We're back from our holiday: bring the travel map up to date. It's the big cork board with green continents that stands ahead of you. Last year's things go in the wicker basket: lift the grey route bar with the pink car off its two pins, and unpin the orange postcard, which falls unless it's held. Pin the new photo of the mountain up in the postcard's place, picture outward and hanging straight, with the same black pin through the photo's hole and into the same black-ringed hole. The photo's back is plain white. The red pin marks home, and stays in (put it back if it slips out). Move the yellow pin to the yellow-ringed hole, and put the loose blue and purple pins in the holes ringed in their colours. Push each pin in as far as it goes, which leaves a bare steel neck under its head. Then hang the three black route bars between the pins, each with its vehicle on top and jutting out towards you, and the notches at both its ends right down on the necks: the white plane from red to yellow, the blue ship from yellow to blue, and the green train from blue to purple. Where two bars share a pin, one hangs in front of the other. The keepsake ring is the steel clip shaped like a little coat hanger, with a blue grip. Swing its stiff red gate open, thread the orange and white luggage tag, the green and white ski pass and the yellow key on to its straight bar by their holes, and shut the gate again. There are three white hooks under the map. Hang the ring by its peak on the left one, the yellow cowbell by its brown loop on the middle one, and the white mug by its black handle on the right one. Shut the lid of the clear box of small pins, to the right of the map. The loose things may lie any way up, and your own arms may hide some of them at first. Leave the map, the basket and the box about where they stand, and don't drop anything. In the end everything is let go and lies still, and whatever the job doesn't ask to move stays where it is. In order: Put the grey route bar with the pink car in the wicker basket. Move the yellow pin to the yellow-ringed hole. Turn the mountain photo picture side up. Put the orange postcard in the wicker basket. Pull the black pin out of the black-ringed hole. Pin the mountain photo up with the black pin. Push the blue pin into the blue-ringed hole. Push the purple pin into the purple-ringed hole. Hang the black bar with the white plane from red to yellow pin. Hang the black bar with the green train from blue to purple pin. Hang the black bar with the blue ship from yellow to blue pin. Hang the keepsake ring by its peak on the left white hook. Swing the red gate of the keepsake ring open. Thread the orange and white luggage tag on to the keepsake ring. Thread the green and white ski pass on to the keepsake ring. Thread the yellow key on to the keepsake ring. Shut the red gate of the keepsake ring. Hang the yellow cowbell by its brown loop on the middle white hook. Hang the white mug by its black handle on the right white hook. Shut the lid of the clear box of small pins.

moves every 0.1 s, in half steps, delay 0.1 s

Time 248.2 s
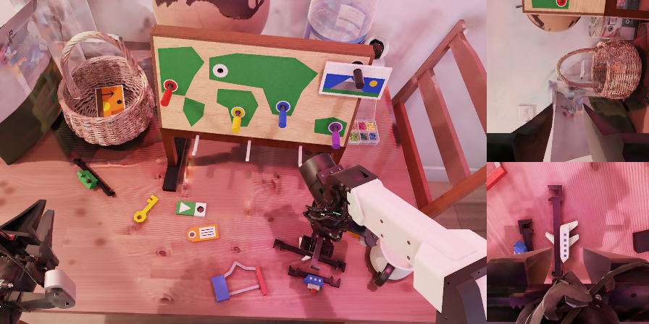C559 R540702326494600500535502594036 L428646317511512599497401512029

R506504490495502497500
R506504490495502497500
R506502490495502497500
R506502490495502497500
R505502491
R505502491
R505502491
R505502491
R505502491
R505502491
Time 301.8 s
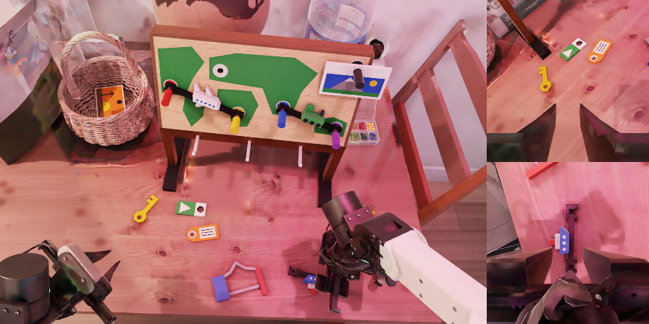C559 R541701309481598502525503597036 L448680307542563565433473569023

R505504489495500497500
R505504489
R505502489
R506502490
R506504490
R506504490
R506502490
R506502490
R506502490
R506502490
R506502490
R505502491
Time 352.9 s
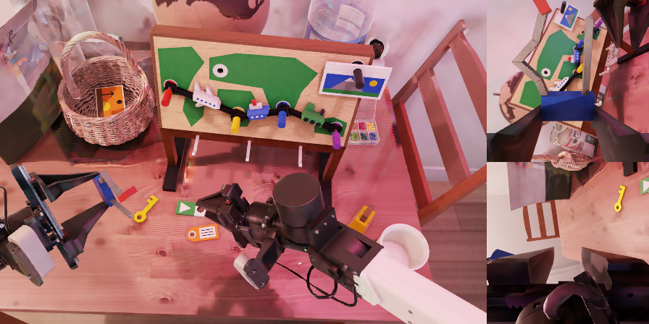C559 R487655324416539539535592482033 L453635320575516564477415548048

R503540511469524481506
R501540510469524481505
R500542507468524483507
R500544507468524483505
R500544507470524484506
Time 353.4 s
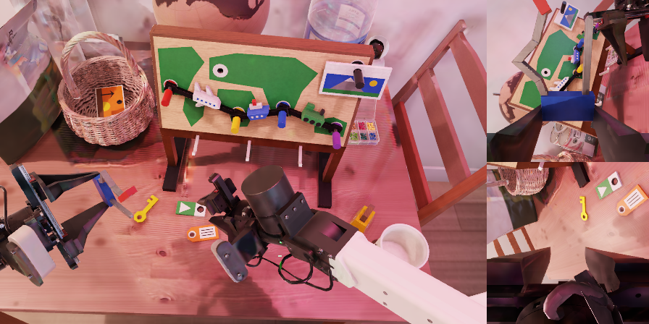C559 R489666328434562542543578454042 L453635320575516564477415548048

R500544507469524481505
R500544507468526483507
R501546505468526483505
R500548504468524483506
R500548504468524483505
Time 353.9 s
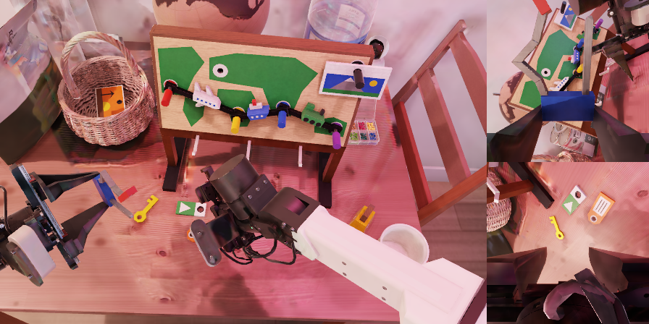C559 R491678330454580538541557429051 L453635320575516564477415548048

R500548504468524483500
R500550504469526481500
R500552504469526481500
R502556504466526482500
R502558504468526483500
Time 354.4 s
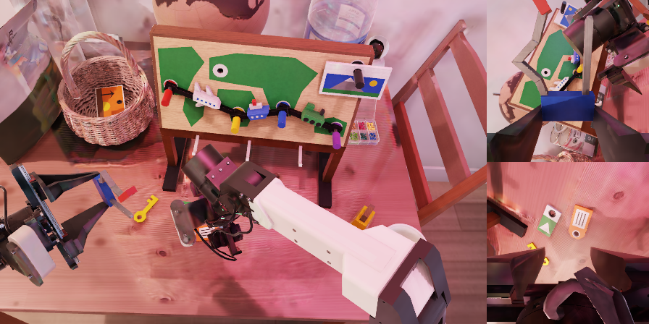C559 R491689332475594525532532411055 L453635320575516564477415548048

R503554502470522484500
R500536496478514489500
R500530493483512494500
R496526495486510496500
R495528497486508496500
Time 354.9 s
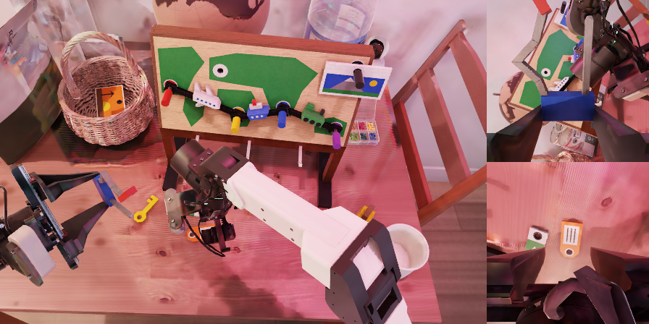C559 R493699333489599512521514403055 L453635320575516564477415548048

R498524496488506497500
R497518493488504500500
R496518495490504501500
R494518494490504501500
R494518494493504500500
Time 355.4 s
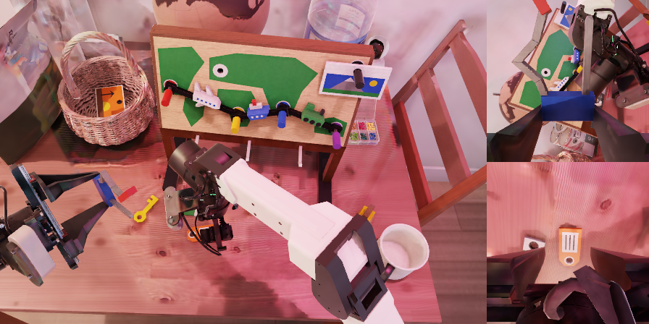C559 R493703333493599507517508402055 L453635320575516564477415548048

R494516494493502500500
R494510494495502501500
R495508492
R494504494
R494504494
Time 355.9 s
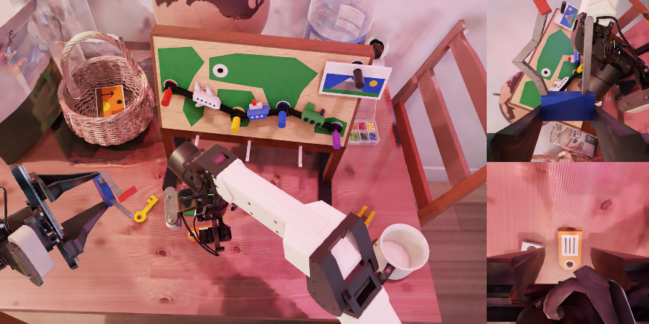C559 R493706333495600506514506401055 L453635320575516564477415548048

R494504494
R494504494
R494504494
R494504494
R495504492
R495504492
R494504494
R494504494
R494502494
R494504494
R494504494
R494502494
R494504494
R494504494
R494504494
R494504494
R494504494
R496502495
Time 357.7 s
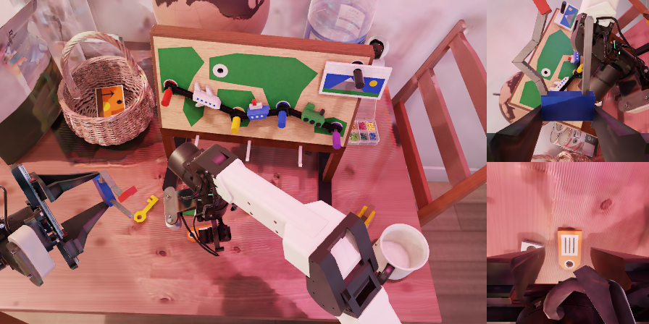C559 R493706333494600505514506401055 L453635320575516564477415548048

R498500496
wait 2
R498506499
R497512498
R497518498499498502500
R497516498
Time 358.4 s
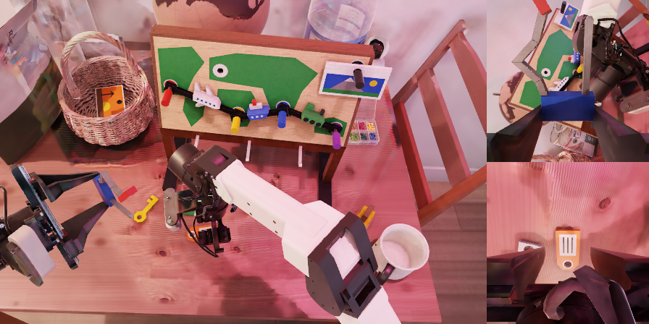C559 R493707333494600504514505401055 L453635320575516564477415548048

R497514501
R497514501
R497514501
R497516501
R497518501
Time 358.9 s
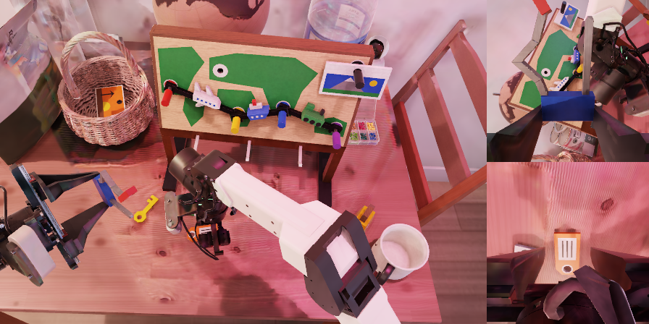C559 R492710332493600504514504401055 L453635320575516564477415548048

R498516499
R498514499
R496514500
R496514500
R498516499
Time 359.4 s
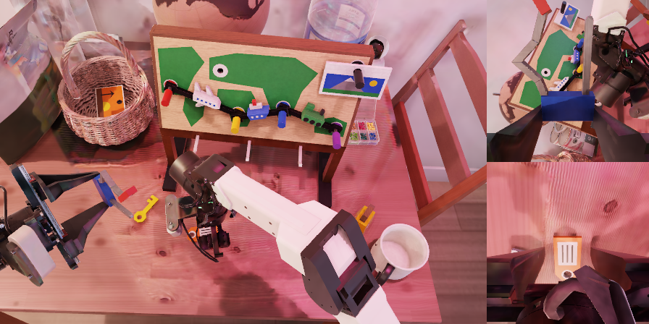C559 R492714332493600504514504401055 L453635320575516564477415548048

R497516498
R496512500
R500500500
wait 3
R500502500500500500460
R500502500500500500460
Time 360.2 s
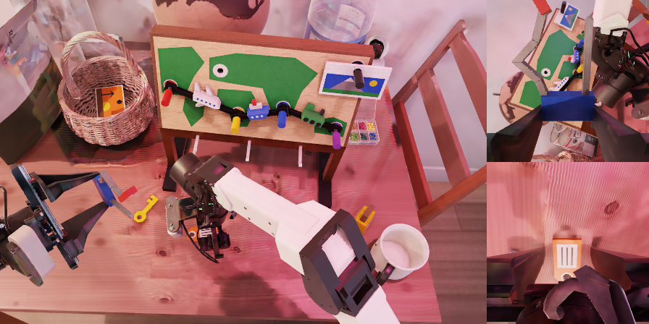C559 R492715332493600503514504401048 L453635320575516564477415548048

R501502503501500498460
R501502503501500498466
R502502501501500498467
R502502501501500498467
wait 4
R502494501
R502486501
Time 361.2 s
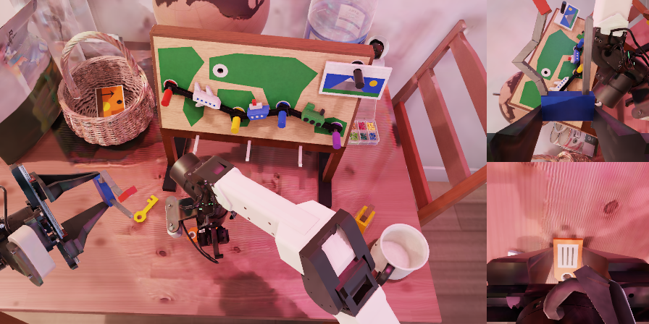C559 R492715332493600503514504401033 L453635320575516564477415548048

R502488501
R500492500
R498496499
R498496499
R500496500
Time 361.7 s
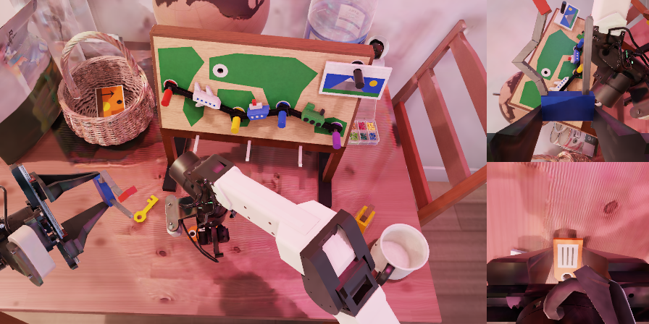C559 R492714332494600503514504401033 L453635320575516564477415548048

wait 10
R497480501
R497460501
R499452497
R501450494499502502490
R496444484501506510490
R490436475502512520490
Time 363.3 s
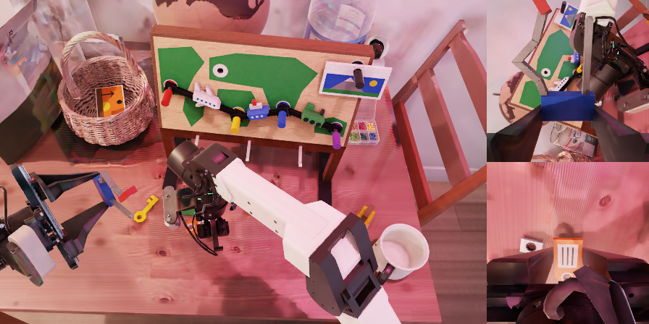C559 R492704332493600504514505401033 L453635320575516564477415548048

R480422464506518529490
R476416459507522535490
R476416455509524536490
R479420454509526536490
R479422450509526536490
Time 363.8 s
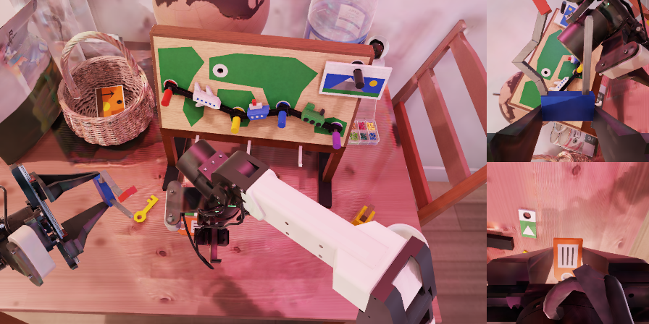C559 R489687324474596511500511401033 L453635320575516564477415548048

R479422450508528537490
R481424451508528537490
R482426452508528537490
R484428453509530536490
R485428456510532534490
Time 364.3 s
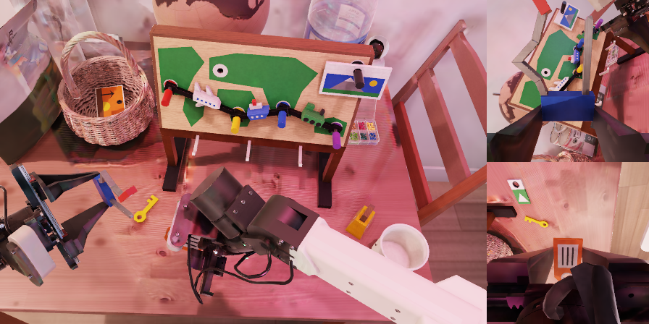C559 R485668308451583525474514404033 L453635320575516564477415548048

R485428458510532534490
R487430459509532536490
R486430461509532536490
R486430466510534534490
R485432475508534533490
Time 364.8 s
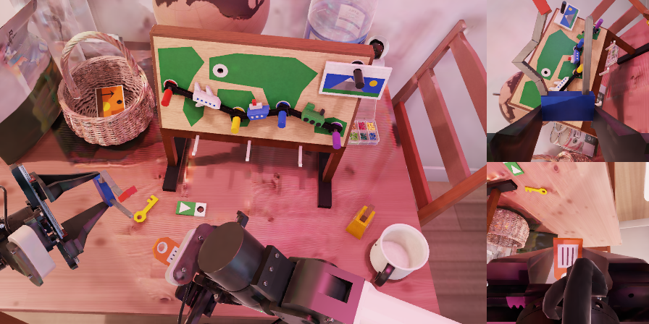C559 R481652296439567542451511413033 L453635320575516564477415548048

R485434482508534533490
R484440495509532531490
R482442506509528527490
R481450524508524521490
R478462536506520518490
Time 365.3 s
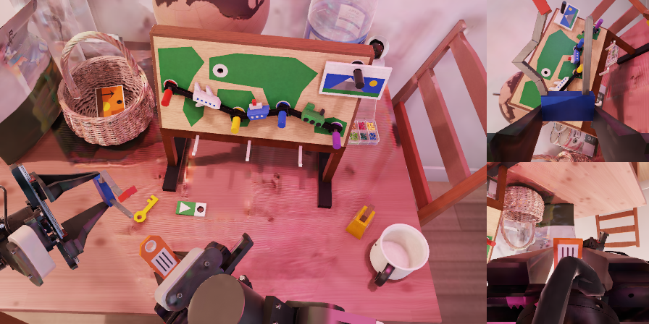C559 R477640292438552558434504425033 L453635320575516564477415548048

R482482534504512512490
R486494527503508507490
R487498518502504504490
R491498511
R491496511
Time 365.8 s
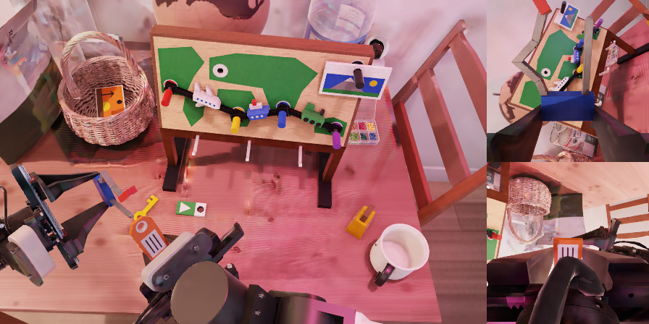C559 R473638298440548564428502430033 L453635320575516564477415548048

R488498512
R487500513
R487498513
R492496509
R496494507
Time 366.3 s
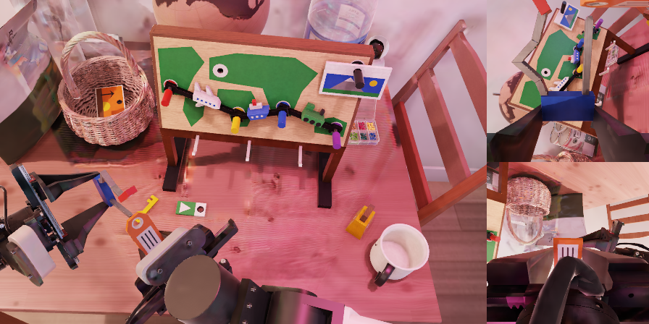C559 R471639299440548564428502431033 L453635320575516564477415548048

R497492505
R498494503
R498494503
R498494503
R498494503
R498494503
R498496503
R500498504
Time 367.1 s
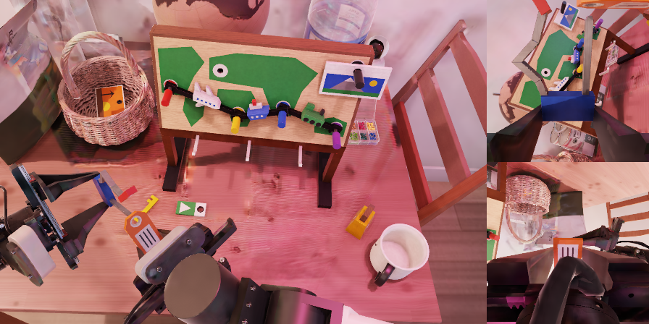C559 R471638300439547564428501431033 L453635320575516564477415548048

hold
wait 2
R502502501502502501490
R503502499502500504490
R499504502
R494500506
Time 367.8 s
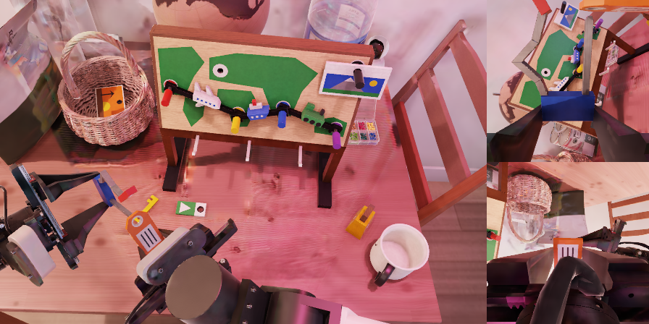C559 R471639300439546565428501431033 L453635320575516564477415548048

R492500505
R491504506
R489506507
R491502506
R492504505
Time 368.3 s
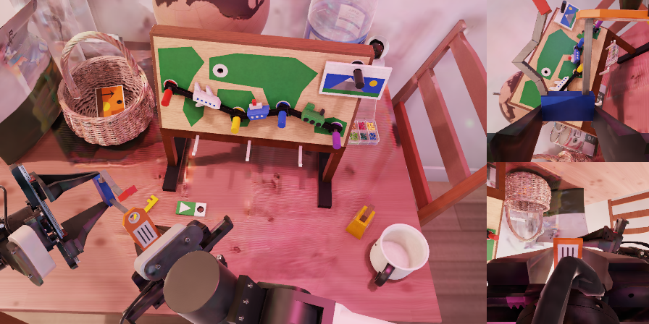C559 R469640302438545565428501431033 L453635320575516564477415548048

R491508506
R493506508
R493506508
R490508508
R493508508
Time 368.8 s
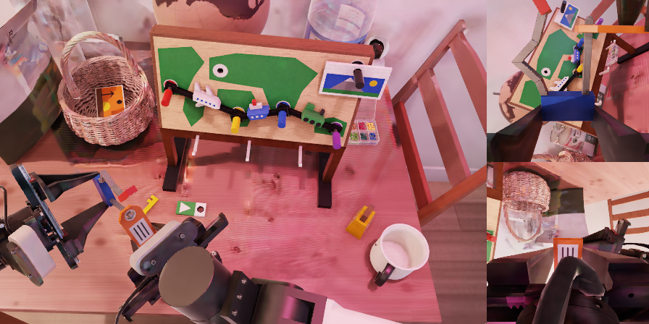C559 R468641303438544565428501431033 L453635320575516564477415548048

R493506508
R491508506
R492506505
R493506508
R492508509
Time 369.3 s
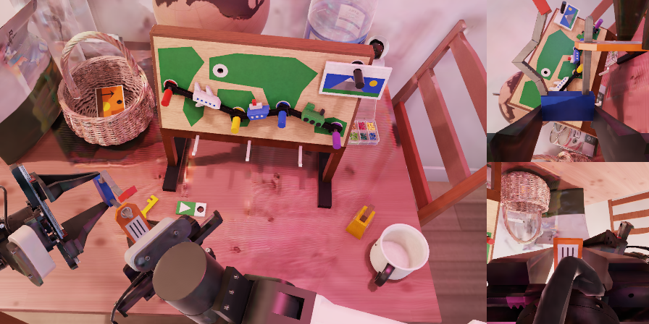C559 R466643305438544565428501431033 L453635320575516564477415548048

R493506508
R496504502
hold
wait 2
R499500502500500500516
R500500500500500500516
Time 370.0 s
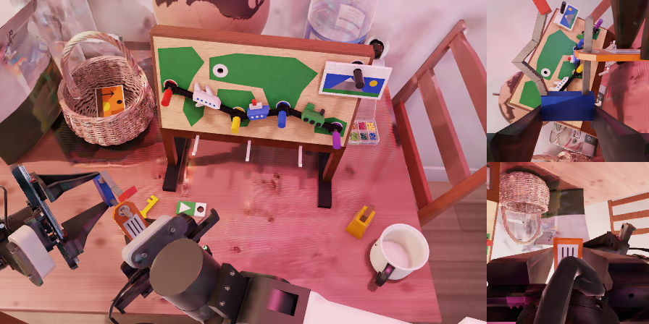C559 R465644306438544565428501431034 L453635320575516564477415548048

R500500500500500500514
hold
hold
hold
hold
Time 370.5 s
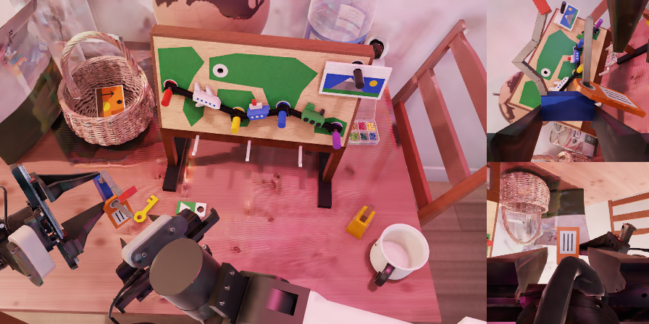C559 R465644306438544565428501431048 L453635320575516564477415548048

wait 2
R512492488
R523484477
R532480470
R532480470
R532488470500504500500
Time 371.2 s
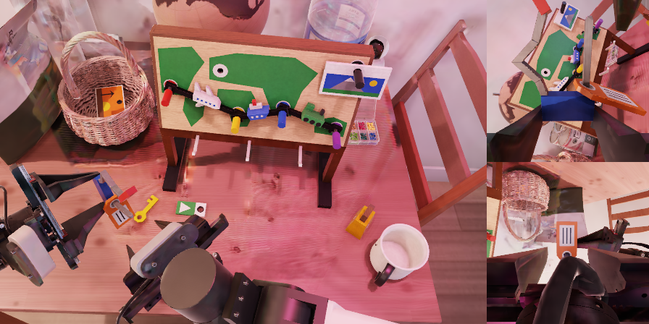C559 R469640302438544565428501430048 L453635320575516564477415548048

R535492470
R538520469500512500500
R540544468499520502500
R529538480499518502500
R519538500494520506513
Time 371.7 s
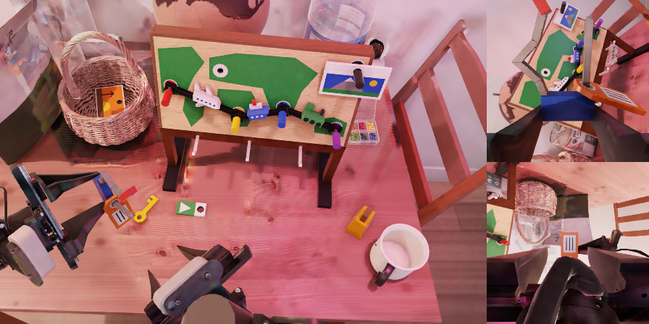C559 R476644295442544568424502435048 L453635320575516564477415548048

R514552508490522508513
R513568510490522505508
R506568520488522504510
R500564531486522503509
R499562537485522505505
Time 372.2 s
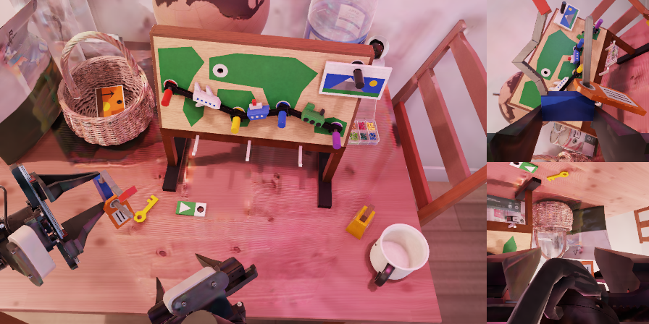C559 R479659297453549574414496449066 L453635320575516564477415548048

R497562540485520502509
R493562542485520502508
R491560541485518502505
R490556543483518501508
R490554548483520501507
